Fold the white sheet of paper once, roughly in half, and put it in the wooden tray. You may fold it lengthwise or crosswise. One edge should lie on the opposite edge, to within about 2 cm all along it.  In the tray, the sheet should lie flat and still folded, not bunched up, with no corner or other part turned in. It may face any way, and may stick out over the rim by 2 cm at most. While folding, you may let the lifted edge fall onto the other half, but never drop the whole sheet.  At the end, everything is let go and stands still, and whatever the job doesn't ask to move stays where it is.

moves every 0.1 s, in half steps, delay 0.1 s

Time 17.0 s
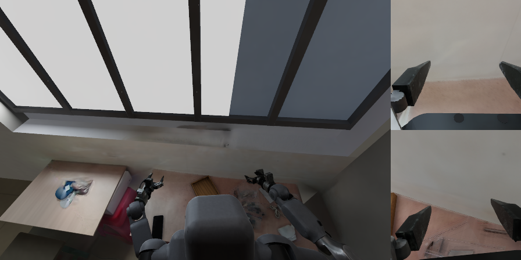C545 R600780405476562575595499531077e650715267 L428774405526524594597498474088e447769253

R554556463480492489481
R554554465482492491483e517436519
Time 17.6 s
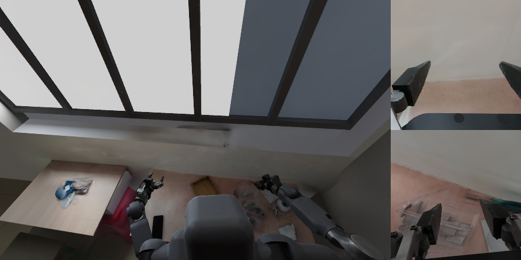C545 R613794396477575561592497538052e655699271 L428774405526524594597498474088e447769253

R556548469484494491488e503480514
R541534480490496494500e503484512
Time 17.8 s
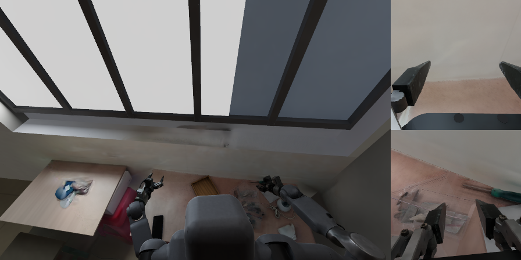C545 R618798393477579556591497541041e655698272 L428774405526524594597498474088e447769253

R537538478490496496492
R539542476490496496492
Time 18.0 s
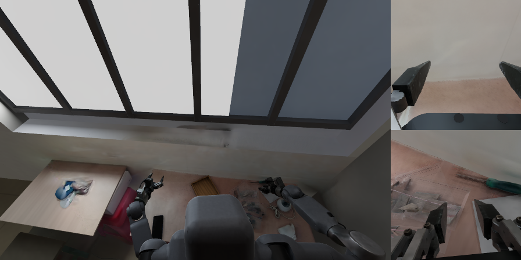C545 R621802391477582553590497543038e655697273 L428774405526524594597498474088e447769253

R541544476490498496494
R531538479492500498500
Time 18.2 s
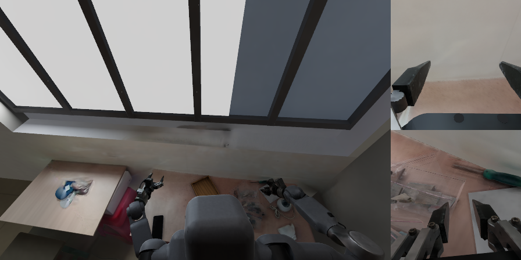C545 R625806388478584550589497545033e655698273 L428774405526524594597498474088e447769253

R525530487494500498500
R519526489
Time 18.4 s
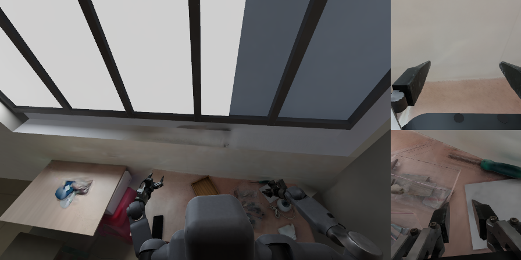C545 R628809386479585548589497545032e655699273 L428774405526524594597498474088e447769253

R512520493e500500506
R510518492498500500500e500496508
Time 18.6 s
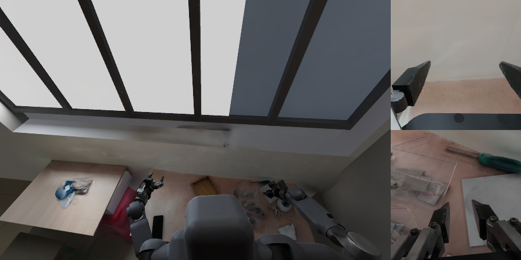C545 R630811385479586547589497545032e654700273 L428774405526524594597498474088e447769253

R512516493
R512512497498500498500
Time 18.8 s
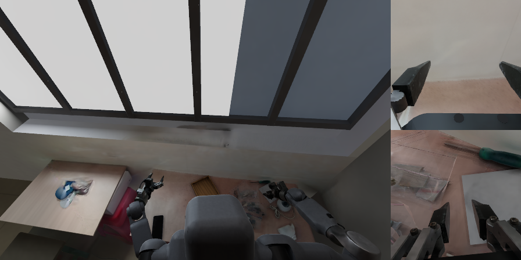C545 R630813385479586547589498545032e654700274 L428774405526524594597498474088e447769253

R508512494
R506512494
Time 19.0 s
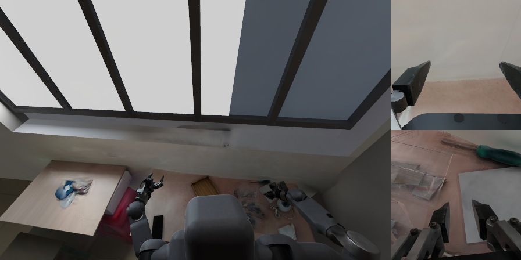C545 R632814384480586546589497545032e654700274 L428774405526524594597498474088e447769253

R506512494
R504508494
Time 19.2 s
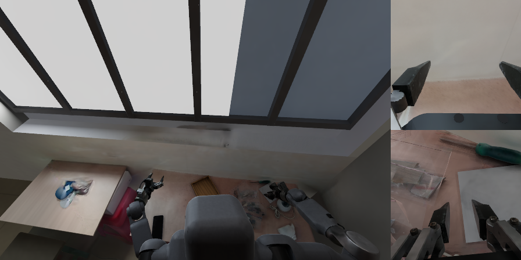C545 R632815384480586546589497545032e654701274 L428774405526524594597498474088e447769253

R500504496
R498502496
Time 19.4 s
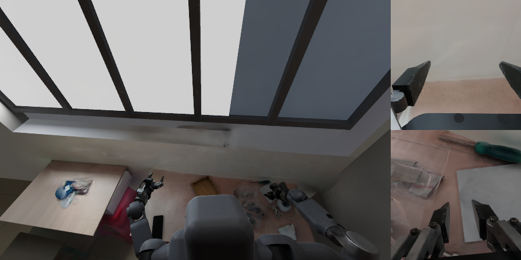C545 R633815384480586546589497545032e654701274 L428774405526524594597498474088e447769253

R498502498
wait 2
R500506500498500500500
R502512502
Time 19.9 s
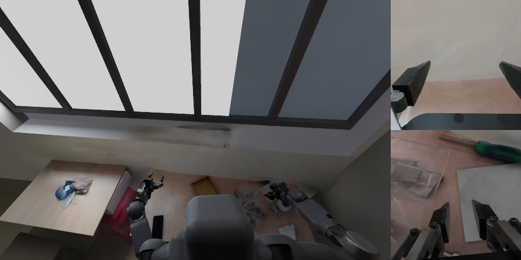C545 R633816384480587546589497545032e654701274 L428774405526524594597498474088e447769253

R502514506
R502514506
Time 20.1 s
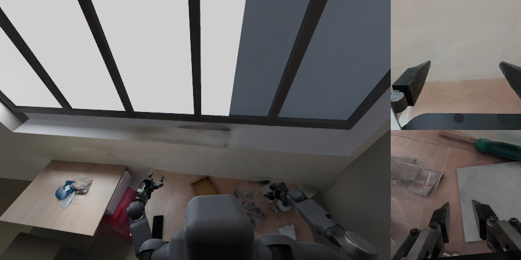C545 R633817384480587545589497545032e654703274 L428774405526524594597498474088e447769253

R500510506
R502510506
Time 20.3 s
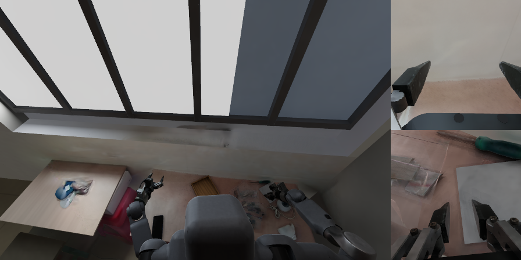C545 R633818384480587545589497545032e653704274 L428774405526524594597498474088e447769253

R502512506
R502512504e497504512
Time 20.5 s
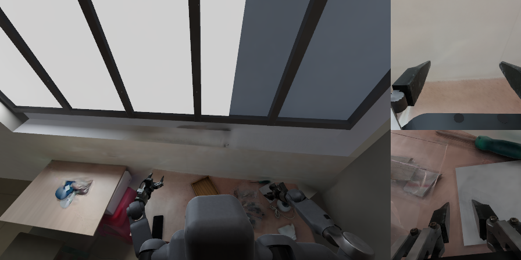C545 R633819385480587545589497545032e653706274 L428774405526524594597498474088e447769253

R500512506498500500500e499504512
R504512506
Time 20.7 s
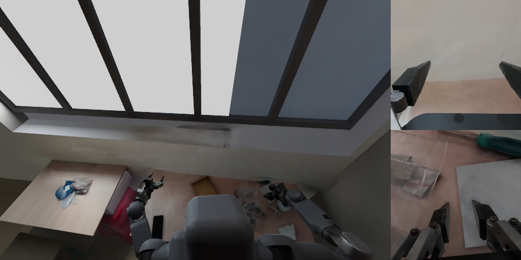C545 R633821385479587545589498545032e653707275 L428774405526524594597498474088e447769253

R504508508
R500510506
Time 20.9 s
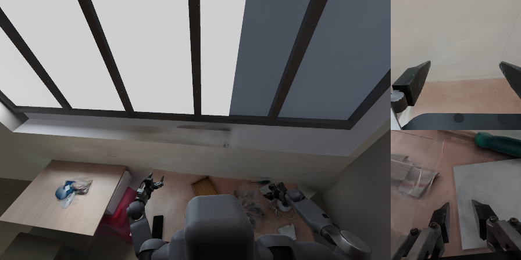C545 R633822385480587545589498545032e653707276 L428774405526524594597498474088e447769253

R498512508
R498510506
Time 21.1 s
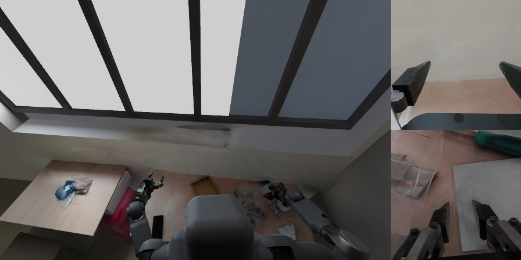C545 R633823386480587545589497545032e652709276 L428774405526524594597498474088e447769253

R496510506
R498512506
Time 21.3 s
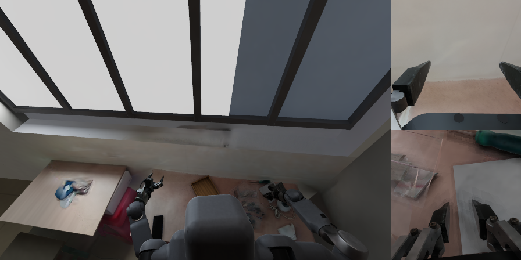C545 R633824386480587545589498545032e652710276 L428774405526524594597498474088e447769253

R498510504e500500510
R500510502e500498510
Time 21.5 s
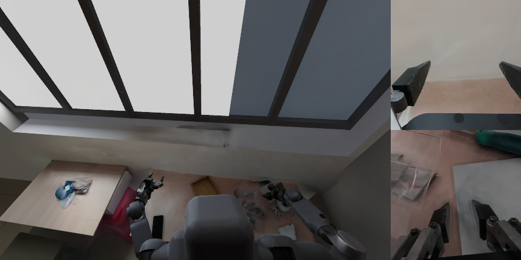C545 R633825387479587544589498545032e651711277 L428774405526524594597498474088e447769253

R504508502
R504510504
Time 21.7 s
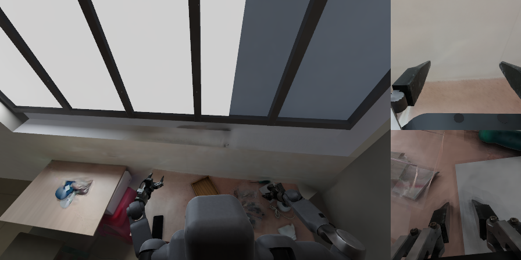C545 R632826387479587544589498545032e651711278 L428774405526524594597498474088e447769253

R502514502
R500500500
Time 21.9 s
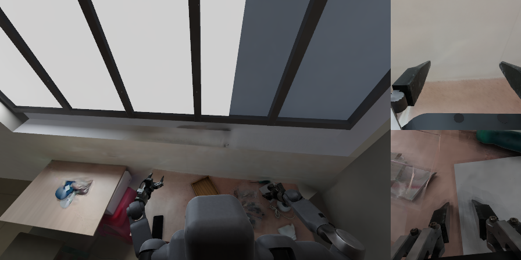C545 R633826387480587545589498545032e651711278 L428774405526524594597498474088e447769253

R500500500
hold
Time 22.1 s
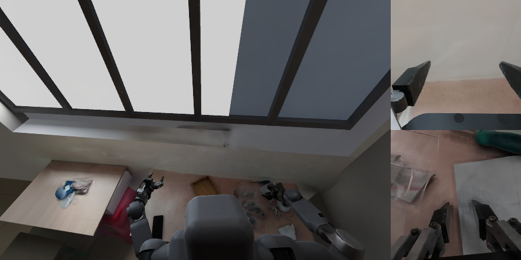C545 R633826388480587545589498545031e651712278 L428774405526524594597498474088e447769253

hold
R500504500500500500469
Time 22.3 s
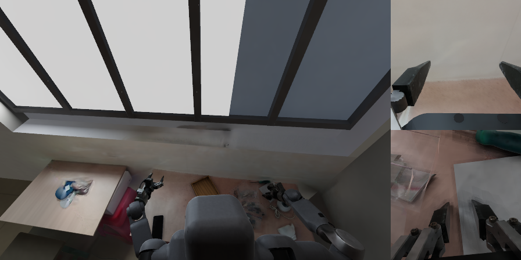C545 R633826388480587545589498545031e651712278 L428774405526524594597498474088e447769253

R500506500500500500469
R498506498500500500477
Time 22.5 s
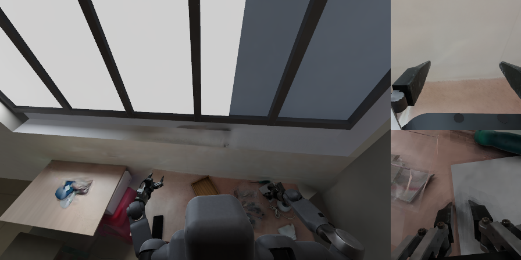C545 R633827388480587545589498545016e651712278 L428774405526524594597498474088e447769253

R500504498500500500493
R500504500500500500493
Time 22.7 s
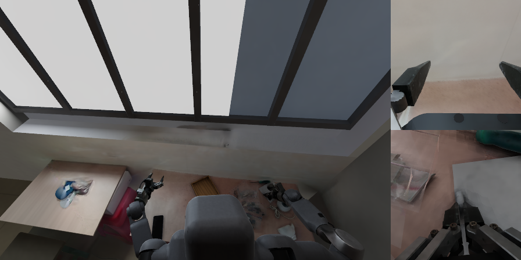C545 R633827388480587545589498545008e651712278 L428774405526524594597498474088e447769253

R500504498500500500493
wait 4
R502490500
R504478500
R510444504
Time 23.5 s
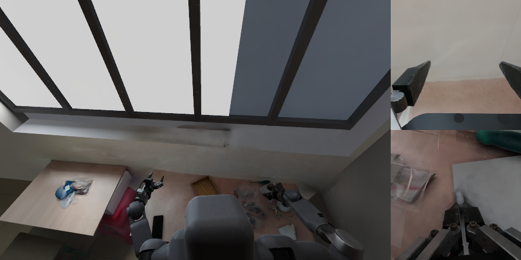C545 R633827387479587545589498545008e651711278 L428774405526524594597498474088e447769253

R516414511
R517388517
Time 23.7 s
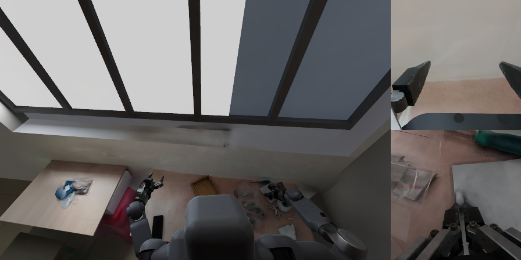C545 R634822387479587544589499545008e652707278 L428774405526524594597498474088e447769253

R513382513
R496382508
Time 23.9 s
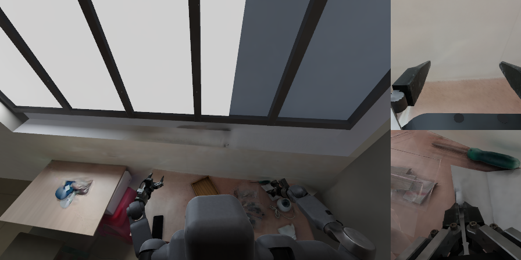C545 R635811388479587544590499544008e654699277 L428774405526524594597498474088e447769253

R480384503
R462390500
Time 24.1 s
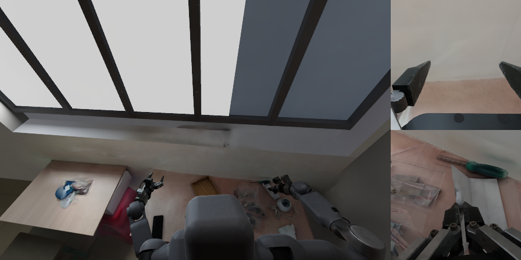C545 R634800389479587545590499544008e655690277 L428774405526524594597498474088e447769253

R452396498
R436414499
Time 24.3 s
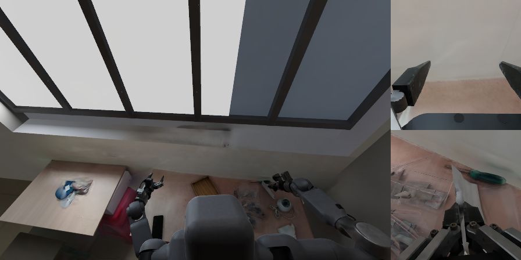C545 R631790388479587545590499544008e656680277 L428774405526524594597498474088e447769253

R426426502
R418448504
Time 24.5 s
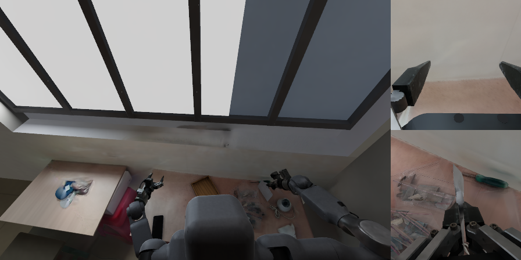C545 R625783387480588544590498544008e655675277 L428774405526524594597498474088e447769253

R418464508
R422478508
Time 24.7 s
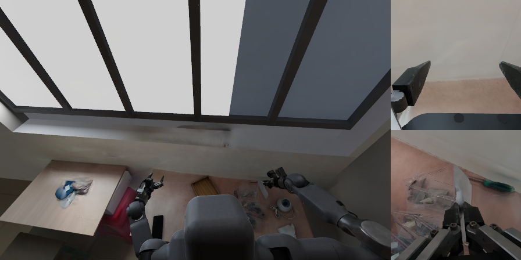C545 R618779387481588544590497544008e655675276 L428774405526524594597498474088e447769253

R417482510
R420484508510500504492
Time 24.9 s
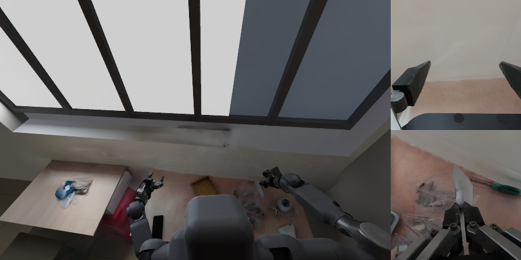C545 R611778388481587544590497544008e656679277 L428774405526524594597498474088e447769253

R448494500506498504492
R476496497
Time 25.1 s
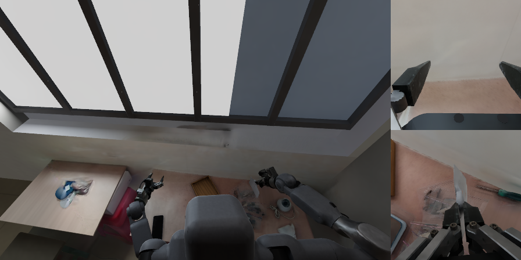C545 R604777388479586547590497544008e656682277 L428774405526524594597498474088e447769253

R498494504
R500494504
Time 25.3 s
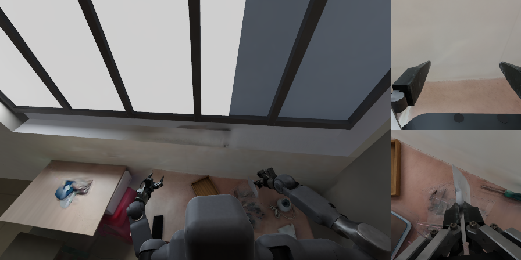C545 R602777388478586547589498545008e656682277 L428774405526524594597498474088e447769253

R500494504
R500494504
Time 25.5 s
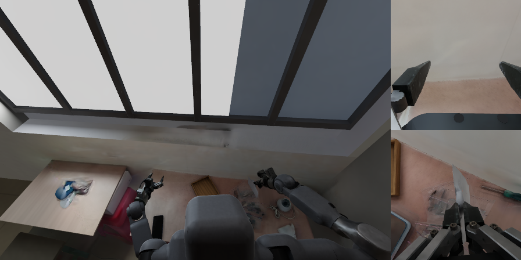C545 R602777388478586547589498545008e656682277 L428774405526524594597498474088e447769253

R500496502
hold
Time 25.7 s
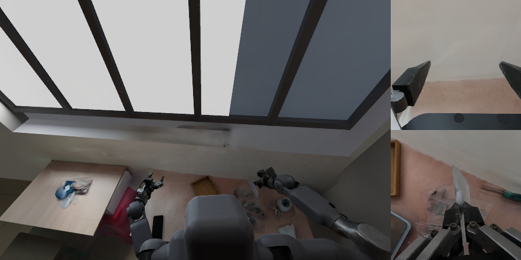C545 R602777388478586547589498545008e656683277 L428774405526524594597498474088e447769253

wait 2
R484498501
R470498501504502502492
R472500501498500500493
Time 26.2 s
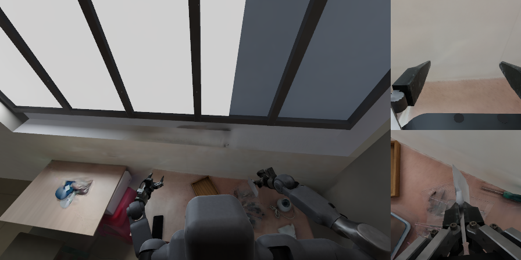C545 R601777388479585548590497544008e656683277 L428774405526524594597498474088e447769253

R456500500502500502492
R468500502
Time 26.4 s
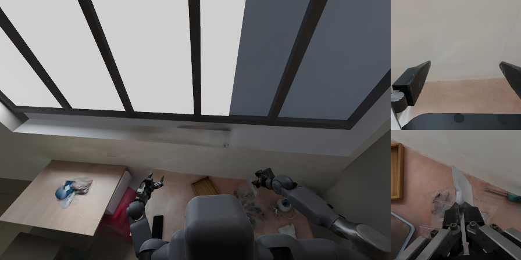C545 R599777389478584549590497544008e656685277 L428774405526524594597498474088e447769253

R474500499
R496498502
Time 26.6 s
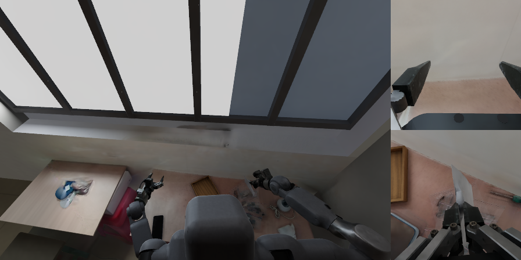C545 R595777388477584550590498544008e656687277 L428774405526524594597498474088e447769253

hold
hold
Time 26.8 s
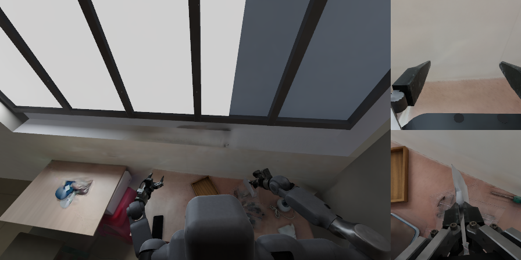C545 R594777389477584550590498544008e656687278 L428774405526524594597498474088e447769253

hold
hold
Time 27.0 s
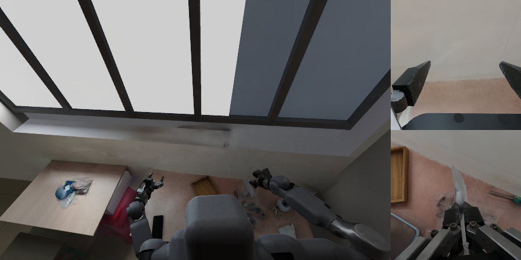C545 R595776389477584550590498544008e656687278 L428774405526524594597498474088e447769253

hold
hold
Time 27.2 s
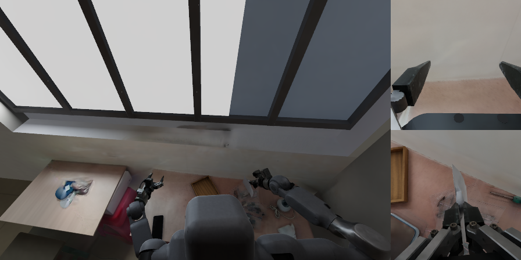C545 R595776389477584550590498544008e656687278 L428774405526524594597498474088e447769253

R488502501
R474502501
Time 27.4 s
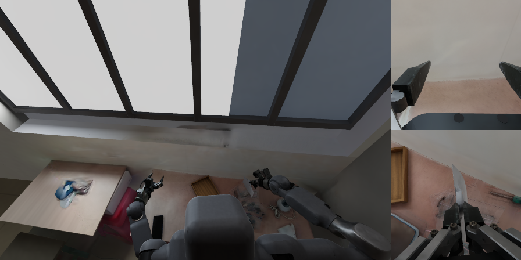C545 R595777389478584550590498544008e656687278 L428774405526524594597498474088e447769253

R444500503
R426496504
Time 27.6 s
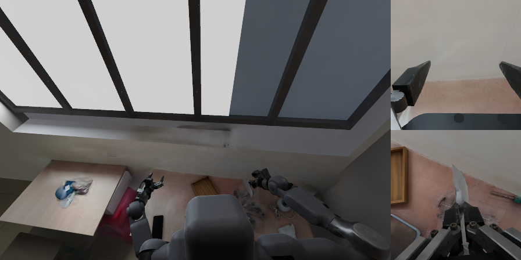C545 R592777389478584550590498543008e656688279 L428774405526524594597498474088e447769253

R426494506498496498493
R424492508e489496572
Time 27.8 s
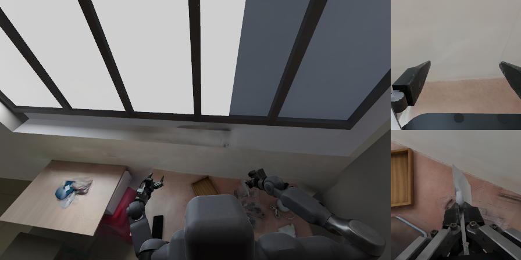C545 R586778389478584549590498543008e655689283 L428774405526524594597498474088e447769253

R413492510498498496493e484502579
R407492510
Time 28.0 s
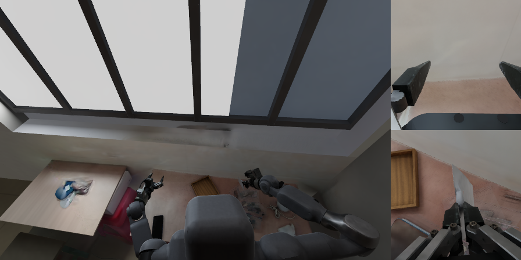C545 R580778389479585548590498543008e654689289 L428774405526524594597498474088e447769253

R412494508
R420498504
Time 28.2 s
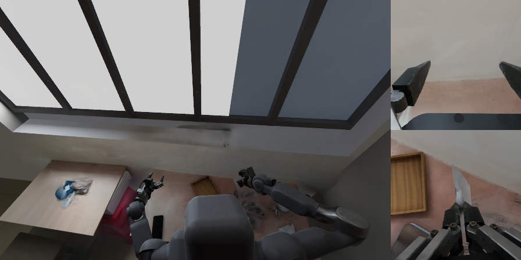C545 R571777390480585548590497543008e652690296 L428774405526524594597498474088e447769253

R420498504498498500492
R418496504
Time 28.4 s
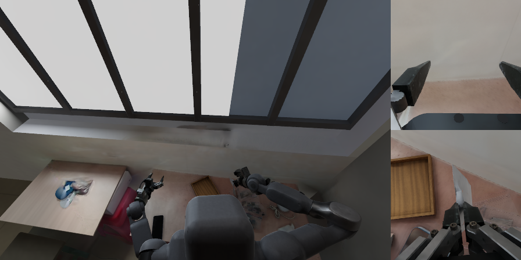C545 R564777390480586548590497543008e650692303 L428774405526524594597498474088e447769253

R418494508e462496580
R420496508e458490580
